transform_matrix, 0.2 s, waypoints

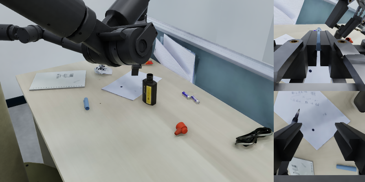R 500 -63 113, 9 31 -95, -41 -85 -32, 48. L 476 41 113, 62 -76 -19, -69 -64 34, 4. Camera 64 -815 511, 44 75 -50, 86 -51 0
right matrix: 0.905 -0.414 0.095 0.500 -0.422 -0.852 0.308 -0.063 -0.047 -0.319 -0.947 0.113; gripper: 0.048
left matrix: 0.378 -0.689 0.618 0.476 0.078 -0.641 -0.763 0.041 0.922 0.337 -0.188 0.113; gripper: 0.004

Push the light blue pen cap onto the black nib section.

right matrix: 0.996 -0.044 0.074 0.455 -0.060 -0.971 0.233 -0.060 0.061 -0.236 -0.970 0.103; gripper: 0.050
left matrix: 0.623 -0.479 0.619 0.464 0.331 -0.555 -0.763 0.060 0.709 0.680 -0.187 0.118; gripper: 0.000
